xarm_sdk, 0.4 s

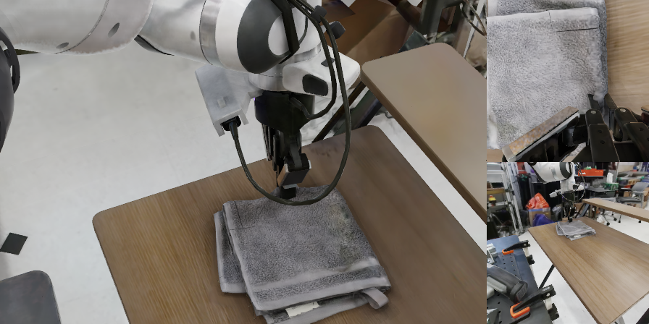R 649 323 31, -3 -22 -98, 10 97 -22, 10. Camera 394 -243 734, 22 65 -72, 95 -33 0
arm.set_servo_cartesian([648.9, 322.9, 30.8, -167.2, -0.5, 174.1])
arm.set_gripper_position(93)

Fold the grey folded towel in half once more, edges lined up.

arm.set_servo_cartesian([649.9, 323.3, 24.9, -167.9, -0.1, 174.2])
arm.set_gripper_position(2)
